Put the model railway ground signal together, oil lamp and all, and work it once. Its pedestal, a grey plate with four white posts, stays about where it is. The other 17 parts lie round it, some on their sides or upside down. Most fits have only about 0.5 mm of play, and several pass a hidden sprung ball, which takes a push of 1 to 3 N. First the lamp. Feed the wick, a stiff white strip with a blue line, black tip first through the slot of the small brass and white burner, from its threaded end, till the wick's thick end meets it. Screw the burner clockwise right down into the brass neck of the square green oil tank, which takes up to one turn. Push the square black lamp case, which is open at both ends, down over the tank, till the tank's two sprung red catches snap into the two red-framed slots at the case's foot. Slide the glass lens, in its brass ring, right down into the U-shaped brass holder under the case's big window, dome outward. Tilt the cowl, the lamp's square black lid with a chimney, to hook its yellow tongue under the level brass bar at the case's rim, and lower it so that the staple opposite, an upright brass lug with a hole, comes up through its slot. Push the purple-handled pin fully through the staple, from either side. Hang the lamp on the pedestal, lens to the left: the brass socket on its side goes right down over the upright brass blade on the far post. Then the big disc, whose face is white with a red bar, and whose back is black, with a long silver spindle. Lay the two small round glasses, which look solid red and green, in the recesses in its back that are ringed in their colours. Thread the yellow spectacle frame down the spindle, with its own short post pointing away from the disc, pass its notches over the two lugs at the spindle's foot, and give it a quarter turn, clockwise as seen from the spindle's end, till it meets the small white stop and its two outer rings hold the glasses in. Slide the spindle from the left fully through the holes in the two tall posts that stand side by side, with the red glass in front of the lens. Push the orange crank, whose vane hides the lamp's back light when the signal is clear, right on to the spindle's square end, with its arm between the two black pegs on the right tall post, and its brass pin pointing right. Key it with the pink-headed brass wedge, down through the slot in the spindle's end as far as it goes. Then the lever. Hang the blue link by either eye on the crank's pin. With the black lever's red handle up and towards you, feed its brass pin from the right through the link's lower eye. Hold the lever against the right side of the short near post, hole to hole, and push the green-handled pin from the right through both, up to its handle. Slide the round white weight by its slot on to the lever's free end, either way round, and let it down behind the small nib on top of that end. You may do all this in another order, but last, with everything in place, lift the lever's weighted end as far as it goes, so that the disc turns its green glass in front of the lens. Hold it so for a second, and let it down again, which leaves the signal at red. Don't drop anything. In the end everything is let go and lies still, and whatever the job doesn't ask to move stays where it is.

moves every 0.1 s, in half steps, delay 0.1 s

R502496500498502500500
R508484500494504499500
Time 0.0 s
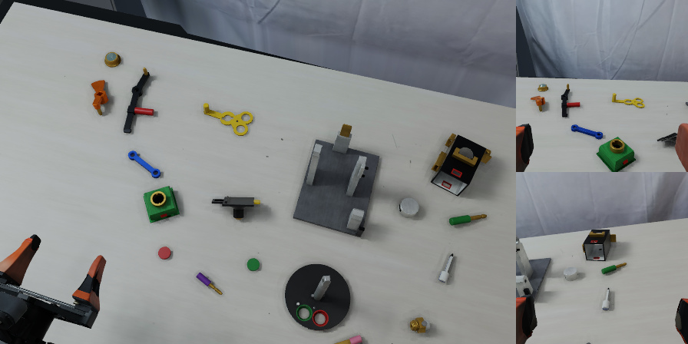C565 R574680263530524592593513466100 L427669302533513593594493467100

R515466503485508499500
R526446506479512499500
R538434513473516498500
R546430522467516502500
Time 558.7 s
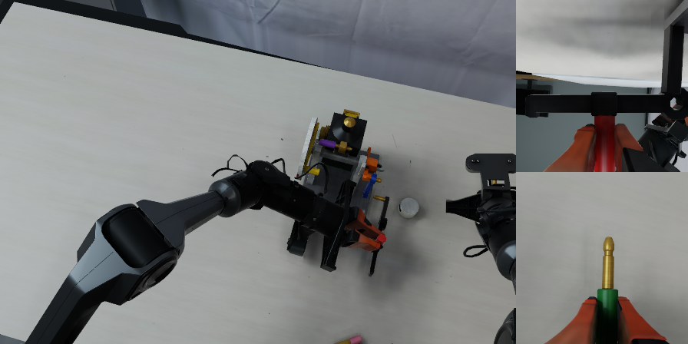C565 R609713333535576555593464492013 L549707307590532470529507595013

R486488501502454481490
R482488500502456483490
R480488501502454483490
R477488497504454483490
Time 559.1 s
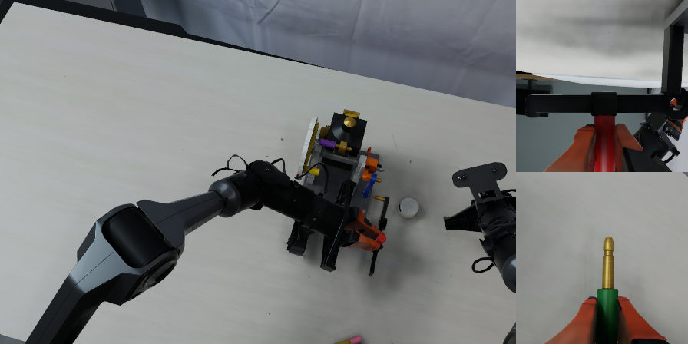C565 R607714333527574561589457512013 L549707307590532470529507595013

R474488496504454483490
R471488493504454485490
R469490493504454485490
R467490490507454486490
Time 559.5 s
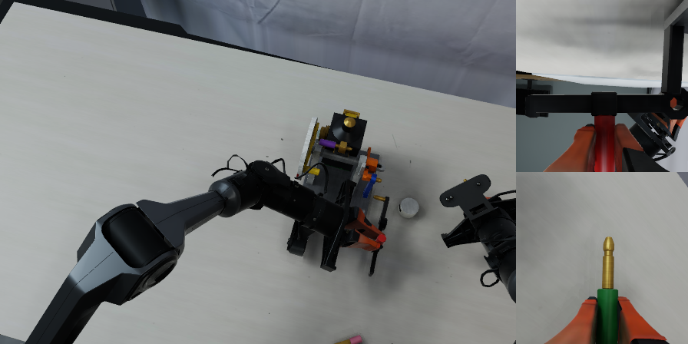C565 R602715331515572567578449537013 L549707307590532470529507595013

R464490488506454484490
R459488485509454486490
R457488486509454486490
R455488482509454487490
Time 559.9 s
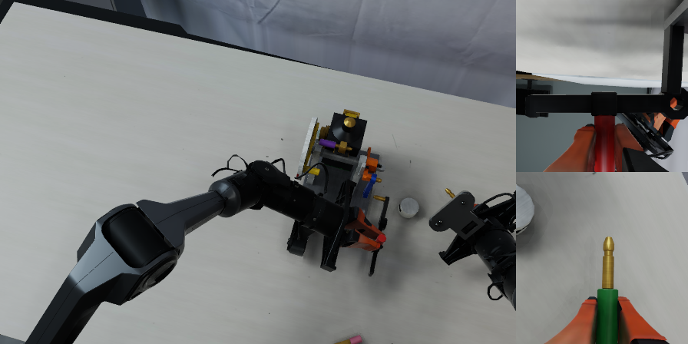C565 R596715329504571571564444553013 L549707307590532470529507595013

R454488480511454487490
R451488477512454489490
R449488475514454488490
R446486474514458490490
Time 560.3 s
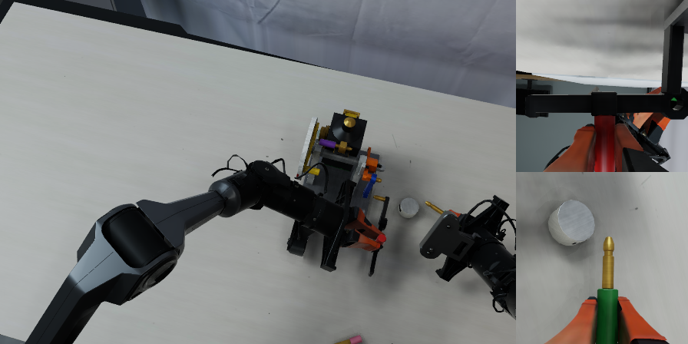C565 R588715325489568572545439565013 L549707307590532470529507595013

R451486477514462490490
R461486483513470493490
R468488487511476495490
R473488490512482497490
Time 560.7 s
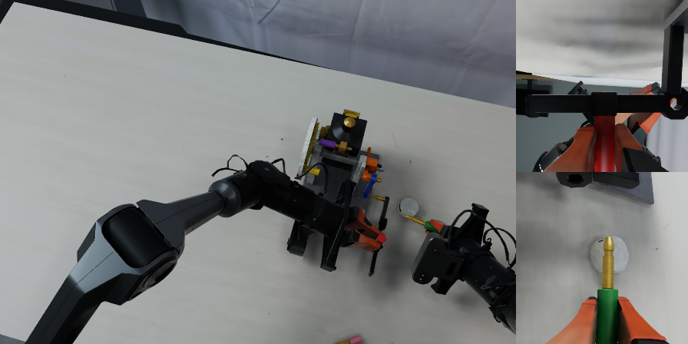C565 R580715322477565572529433569013 L549707307590532470529507595013

R477490491510486498490
R482490494510490498490
R485490497508492500490
R485490497508492500490
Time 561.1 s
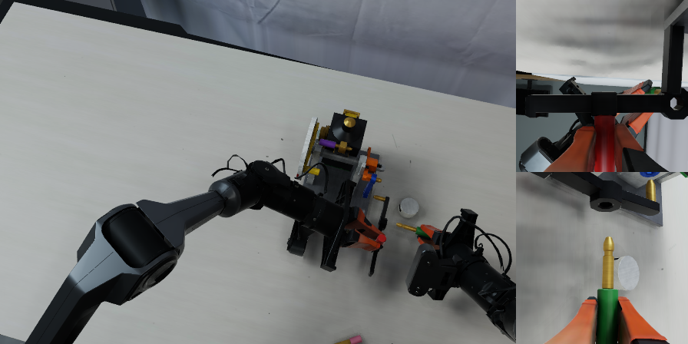C565 R577715320473564572522431569013 L549707307590532470529507595013

R483490498509492502490
R483492498506494501490
R490492500505496503490
R494492501
